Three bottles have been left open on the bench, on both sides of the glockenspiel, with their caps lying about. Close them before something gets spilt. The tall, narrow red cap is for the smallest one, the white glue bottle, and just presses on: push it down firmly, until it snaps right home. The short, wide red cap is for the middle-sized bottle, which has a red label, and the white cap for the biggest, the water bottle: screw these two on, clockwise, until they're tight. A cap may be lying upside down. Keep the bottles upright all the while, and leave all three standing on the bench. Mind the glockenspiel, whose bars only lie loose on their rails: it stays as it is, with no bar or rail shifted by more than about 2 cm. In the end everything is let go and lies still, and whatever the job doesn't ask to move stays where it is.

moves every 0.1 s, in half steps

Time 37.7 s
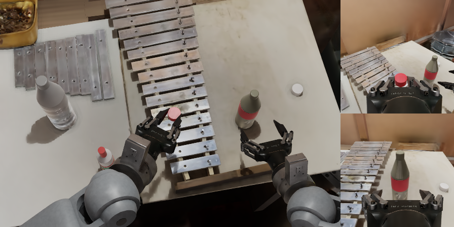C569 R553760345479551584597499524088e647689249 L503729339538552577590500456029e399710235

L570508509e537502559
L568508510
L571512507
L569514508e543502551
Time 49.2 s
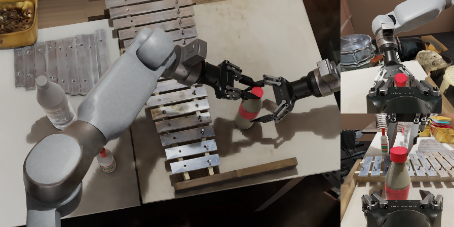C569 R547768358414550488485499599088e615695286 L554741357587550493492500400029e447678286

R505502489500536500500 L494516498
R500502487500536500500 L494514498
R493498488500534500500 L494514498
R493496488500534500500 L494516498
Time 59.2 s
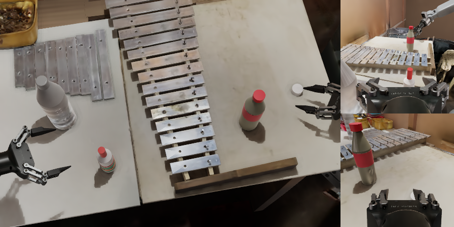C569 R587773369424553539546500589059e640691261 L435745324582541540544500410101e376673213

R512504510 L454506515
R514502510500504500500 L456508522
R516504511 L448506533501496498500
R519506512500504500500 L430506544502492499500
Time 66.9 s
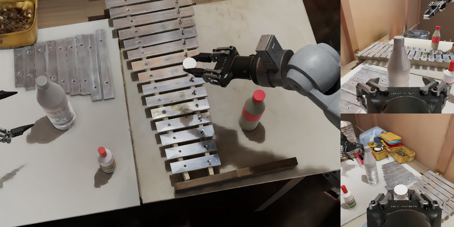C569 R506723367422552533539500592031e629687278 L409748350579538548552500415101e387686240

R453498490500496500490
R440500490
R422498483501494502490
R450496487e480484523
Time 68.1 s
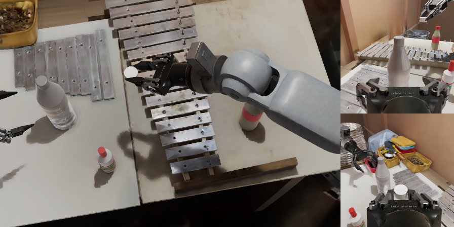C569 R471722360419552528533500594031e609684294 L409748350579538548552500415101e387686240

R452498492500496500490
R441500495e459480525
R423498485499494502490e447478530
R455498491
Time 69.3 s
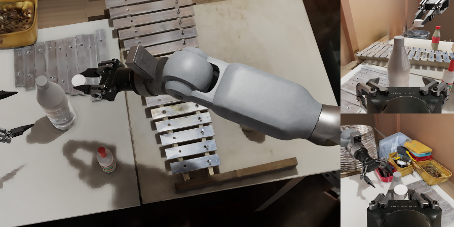C569 R442722355417552521524500597031e587678303 L409748350579538548552500415101e387686240

R479498500e481472509
R484498499500498500490
R482498497500496500490
R484498497
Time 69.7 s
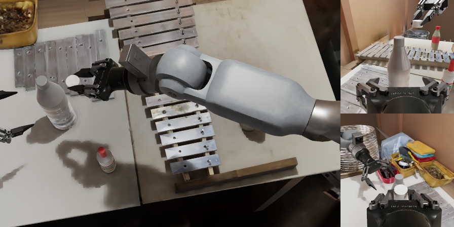C569 R438722355417552519523500597031e584675305 L409748350579538548552500415101e387686240

R484496499
R482498497502498501490e484480506
R488498498e488478505
hold
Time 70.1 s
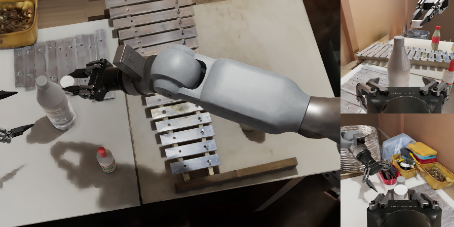C569 R436722354416551519521500598031e582672305 L409748350579538548552500415101e387686240

hold
hold
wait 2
R493498502 L503502503
R489500503 L507504504
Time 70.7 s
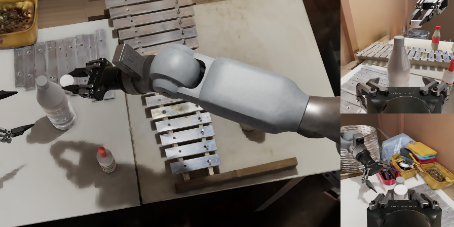C569 R435722355416551519522499598031e581672305 L410749351579538548552500415101e387686240

R489500501 L507504504
R489502503 L507504506
R486502504 L510506507
R487502500e484486504 L508504507
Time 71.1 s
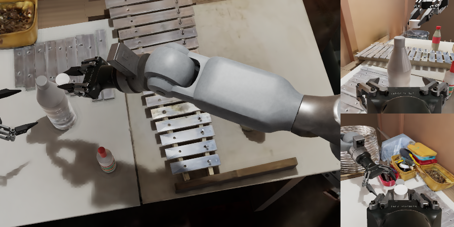C569 R433722355416551519522500598031e578672306 L411749352579538548552500415101e388687241

R489502501e486484504 L505504506
R488502505 L507506506
R489502503 L509506505
R489502501 L507506504
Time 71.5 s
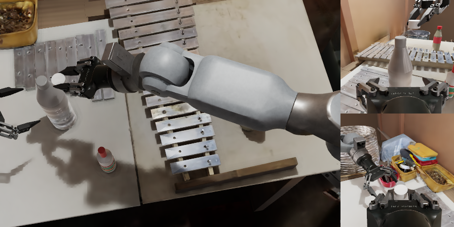C569 R430722356416551519522499598031e576670306 L412750353579538549552500415101e389687242

R489502503 L509506505
R489502503 L509506505
R487502502 L509506505
R487502502 L507508504
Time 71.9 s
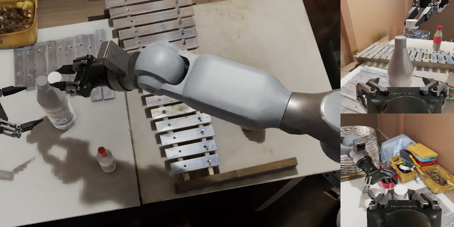C569 R428722357416551519522499598031e573670306 L414750354579537548552501415101e389687243

R489502501 L507506504
R489504501 L507506504
R487504502 L509508505
R487504500e485492502 L507508504
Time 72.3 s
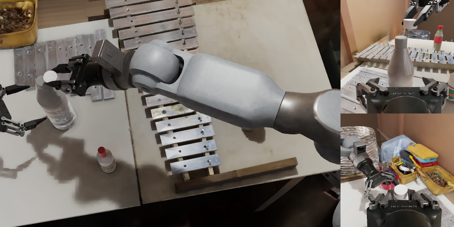C569 R425722357416551519522500598031e570670306 L416751356579537548552501415101e390688244

R489504501e485490502 L507508504
R488502505 L507508504
R489500503 L506508502e499492504
R487500500 L508508502e499492504
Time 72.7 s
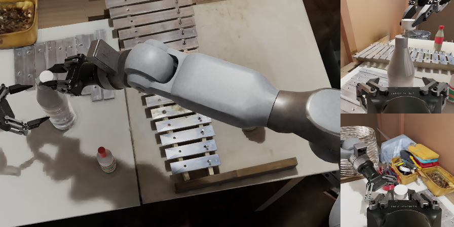C569 R423722358416551519522499598031e567669307 L417752357579537549552500415101e390688244

R487502502 L508508502
R489502501 L510504503
R489502501 L511504503
R489504503 L511506505
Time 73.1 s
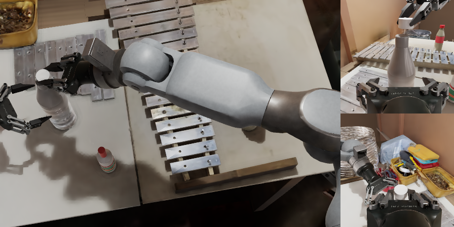C569 R421722358416551519522499598031e565669306 L419753358579538549552500415101e391687245

R489504501 L511506503
R489506501 L509508505
R489510501 L509508505
R492510500 L510506503
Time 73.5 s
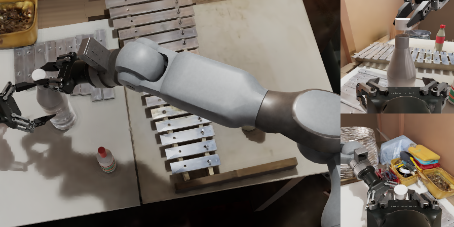C569 R419723359416551519522499598031e562670306 L421753359579537548552500415101e392688246

R496514501 L508506502
R498516499 L510508503
R501516498 L510508503
R501516498 L508508502
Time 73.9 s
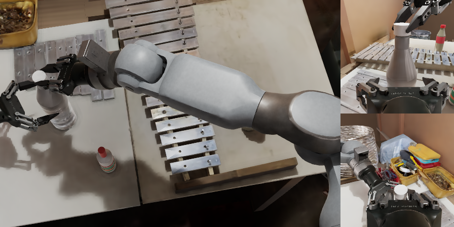C569 R418725359416551519522499598031e561671306 L422754360579537548552501415101e392688247

R501516498 L508510502
R499516498 L508510502
R499516498 L504508499
R501518498 L501506498
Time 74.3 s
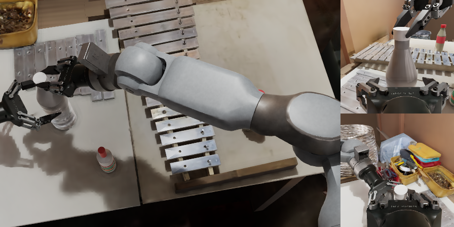C569 R418728359416551519522499598031e561672306 L424754361579537548552501415101e393689247

R501516498 L499506498
R501516498 L499506498
R501520498 L499504498
R503522497e499522496
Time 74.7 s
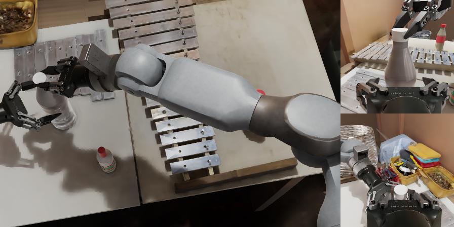C569 R417728359416550519522499598031e560673306 L424755360579538548552500415101e393689247

R500500500500500500490 L500500500
R500500500500500500490
hold
hold
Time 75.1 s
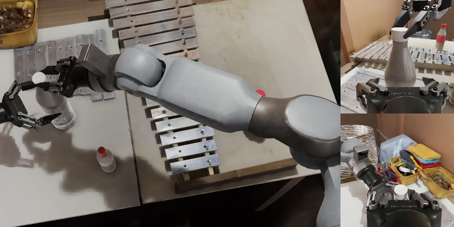C569 R417728359416550519522498598031e560674305 L424755360579538548552500415101e393689247

R502504501
R502504501 L500500500500500500460
R502504499 L500500500500500500460
L500500500500500500460
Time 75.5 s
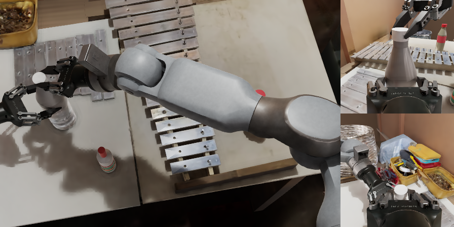C569 R417728359416550519521498598031e560674305 L423755361579538549552500415071e393689247

L501500498500500500460
L501500498500500500460
L501500498500500500460
L502500501500500500460
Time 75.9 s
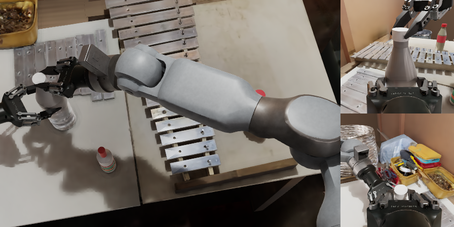C569 R417728359415550519521498598031e561675305 L423755360579538549552500415070e392689247

R500512500
R500520500
R502524501
R504526501
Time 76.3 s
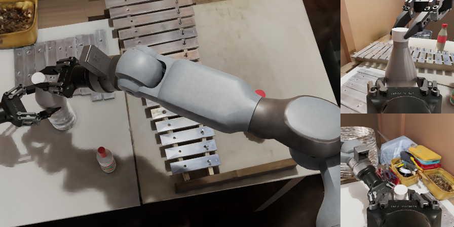C569 R417728359415548519521498598031e560675305 L423755360579538549553500415070e391688245

R504524501499504496490 L500500500500486500490
R506524502499506496490 L499500502500470500490
R506524495497506495490 L507498498501466498490
R507524496497508495490 L509500497501466498490
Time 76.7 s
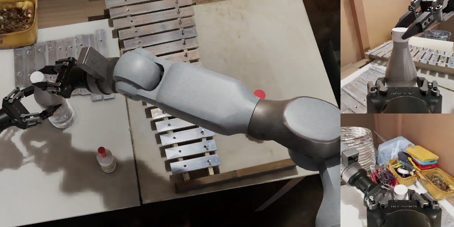C569 R416728360415548523525497597031e560676305 L422755362566537565570501428070e384685233

R509524497497508497490e507522496 L508500494498466499490
R510524495497506497490e507522496 L508500494498466499490
R509524497497506495490 L508500494499466498490
R509522497497506495490 L507500496499464498490
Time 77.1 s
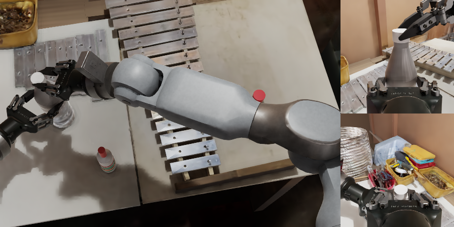C569 R416729360417548527529498596031e561678305 L421755363546537580587501450070e380682222

R509520497497508497490 L506500495499464498490
R509518498497508497490 L506500495499464498490
R507518498499506498490 L504500495498466499490
R507516498499506498490 L503500497498466499490
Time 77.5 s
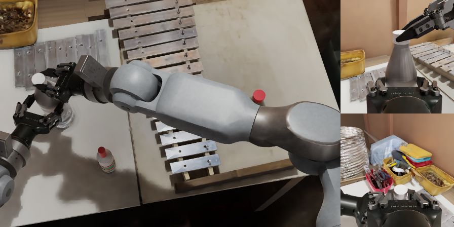C569 R417730360418548531534498594031e562680304 L420755363523538590597501475070e379682218

R507514498499506498490 L501500496501464498490e504522493
R506514500497506497490 L502498499501464498490e508530500
R508512502497508497490 L502498499499464498490
R508512502499508498490 L501498498499464498490
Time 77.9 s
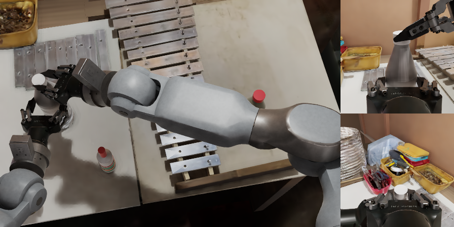C569 R417730360419549534538498593031e562681304 L419755362498538593600500502071e380688219

R506512500499508498490 L501498498500464500490
R506512502499508498490 L500500500500462500490
R506512502499508498490e498494501 L500500500501462498490
R506512502499508498490e498492501 L498498499501464498490
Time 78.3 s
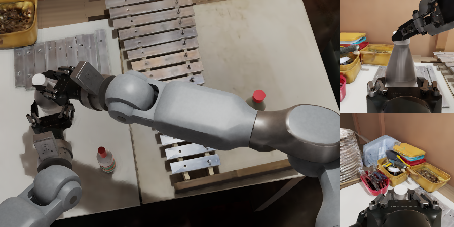C569 R417730360421549538543499590031e562681304 L418755362472538588596501530071e386695227

R506512502501506496490 L496500499501464498490
R506512502499506496490 L496500499501462498490e547554544
R506512502 L498500499500478500490e530536524
R506512502
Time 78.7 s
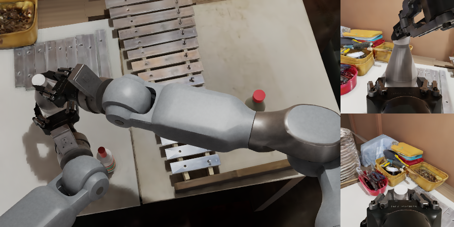C569 R417730360423549540545498589031e561681304 L418755362456538581588500548071e392703233

R506512502
R506512502
R506512502
R506512502
R506512502
R506512502
R506512502 L499500502500500500532
R506512502 L499500502500500500532
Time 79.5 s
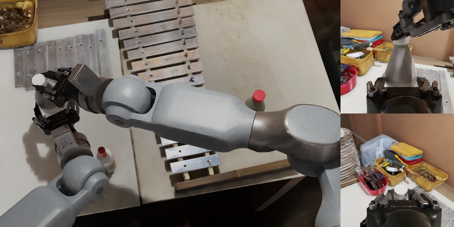C569 R417730360423549540545498589031e561681304 L418755362456538582588500547073e392703233

R506512502 L498500499500500500528
R506512502 L498500499500500500510
R504512501
R504512501
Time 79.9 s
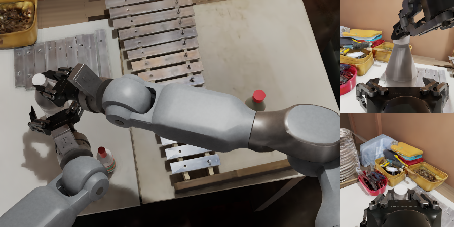C569 R417730360423549540546498589031e561681304 L418755362456538582588500547101e392702232

R504512499
R504512499
R504512499 L499498502500514500500
R504512499 L501500502500530500500
R504512499 L495502496499534502500
R504512499 L502506494498536501500
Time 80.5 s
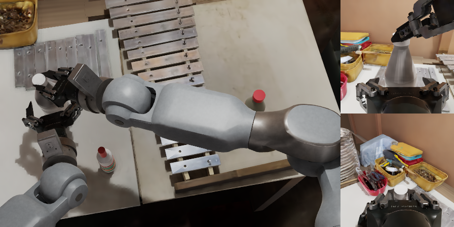C569 R417730360423549540546498589031e561681304 L419755363475537589596499527101e386696226

R504512499 L503504497498534501500
R504512499 L501502498500534500500
R504512499 L498500499500534500500
R504512499 L488502498499534502500
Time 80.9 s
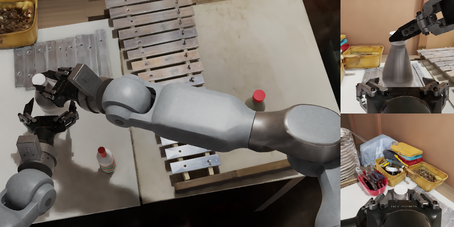C569 R417730360423549540546498589031e561681304 L421755362497538593600499504101e381689219

R504512499 L492502500501534502500
R504512499 L488504498499532502500e493488481
R504512499e499490502 L489504501499532502500
R504512499e499490502 L485500502499532502500
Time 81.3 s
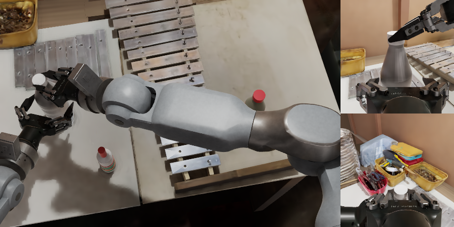C569 R417730360423549540546499589031e561680304 L423755362525538589596499473101e379686216

R504512499 L485502502499532502500
R504512499 L482500503502532501500
R504512499 L486504504502532501500
R504512499 L489504503499532502500
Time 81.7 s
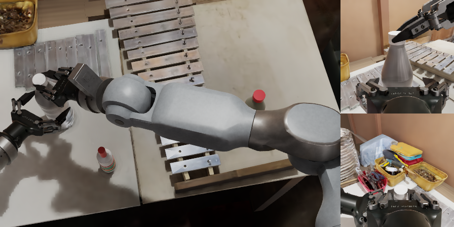C569 R417730360423549541546498589031e561680304 L423755361545537581588499452101e379685218

R504512499 L488502505499532502500
R504512499 L486500506502532501500
R504512499 L486504504502532501500
R504512499 L482504503499532502500
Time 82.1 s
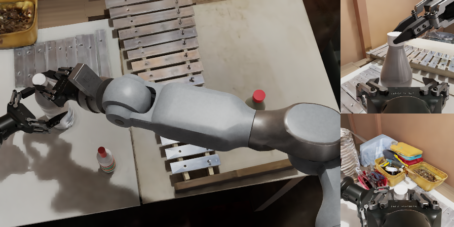C569 R417730360423549541546498589031e561680304 L425755360567537564569499428101e384689230

R504512499 L484504506499532502500
R504512499 L483502507501530502500
R504512499 L481506507501530502500
R504512499 L480504504499530502500
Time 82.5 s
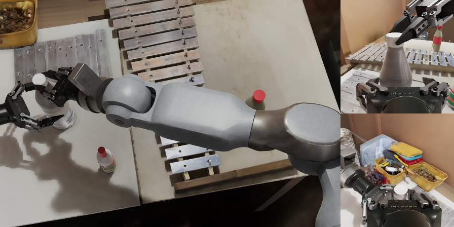C569 R417730360423549541546498589031e561680304 L426754359582537543547500412101e395692248

R504512499 L474504509499514502460
R504512499 L470506510499498504460e529500534
R504512499 L477506499499496504460
R504512501 L498500499500500500460
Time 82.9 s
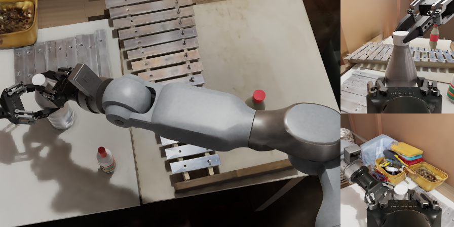C569 R417730360423549540546499589031e561680304 L423755360583538541544500410070e403692258

R504512501 L501500498500500500460
R506512502 L498500499500500500460
R506512502 L500500500500500500460e503502503
R506512502
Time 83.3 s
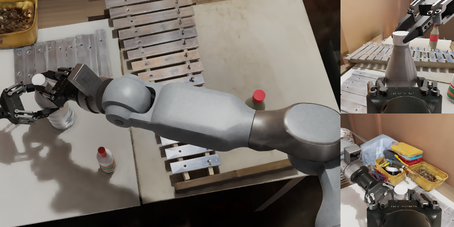C569 R417730360423549540546499589031e561680304 L423755360583538541545500410070e403692258

R506512502
R506512502
R506512502
R506512502
R506512502
R506512502
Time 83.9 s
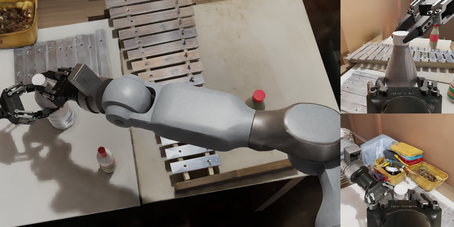C569 R417730360423549540546499589031e561680304 L423755360583538541545500411070e403692258

R506512502
R506512502 L499500502500486500490
R506512502 L499500502500470500490
R503512497 L503500497500464500490e414492370
R505512497 L503498497500466500490
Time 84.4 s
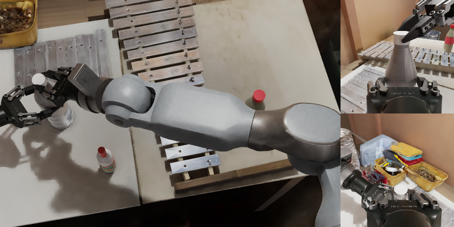C569 R417730360423549540546498589031e561680304 L422755361572538558562500422071e388692237

R506512500 L505498497500466500490
R506512500 L504500499500466500490
R506512500 L504500499500466500490
R506512500 L504500499500466500490
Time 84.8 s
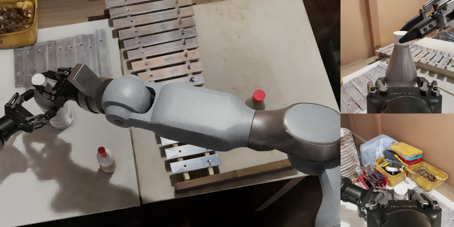C569 R417730360423549540546498589031e561680304 L421755362555538575581500441070e382689224

R500500500500500500490 L500500500500500500490
L500500500500500500490
R504500501 L491502508500490500490
hold
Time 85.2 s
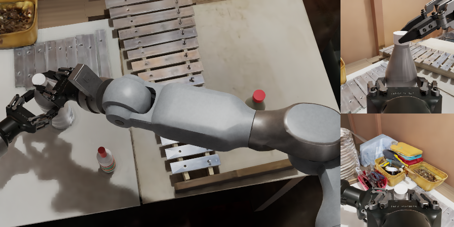C569 R417730360423549541546498589031e561680304 L422755362553538576582500443070e381688221

L496500501
L493500502
L493500502
R500500500500504500490 L493500502500482500490
R500500500500508500490 L491500503500466500490
R500500500500500500490 L500500500500500500490
